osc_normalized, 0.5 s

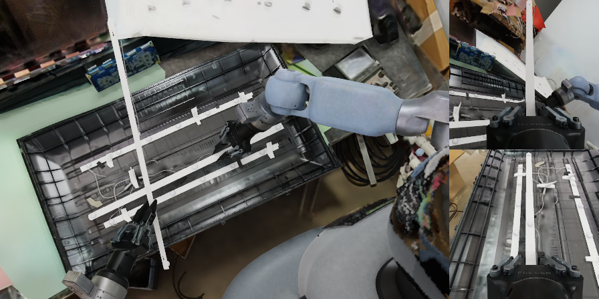R 441 54 38, 2 60 -80, 100 -4 0, 18. L 362 253 225, 63 -74 -23, -49 -61 63, 18. Camera 68 232 1350, 28 -15 -95, -47 -88 0

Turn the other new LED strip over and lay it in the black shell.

[-0.006, -0.007, -0.071, -0.002, -0.004, -0.013, 1.00, 0.004, 0.002, 0.003, 0.001, -0.004, 0.001, 1.00]
